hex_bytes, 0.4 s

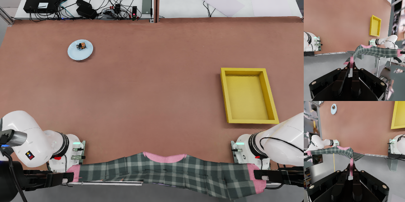R 273 462 -23, -49 87 -1, 87 49 1, 11. L -219 461 -29, 49 87 0, 87 -49 1, 11. Camera 1038, -1 93 36, 100 1 0

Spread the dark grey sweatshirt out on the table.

7FB7FB7FF800800800FFF7FF80A80680D7FB7EDFEE
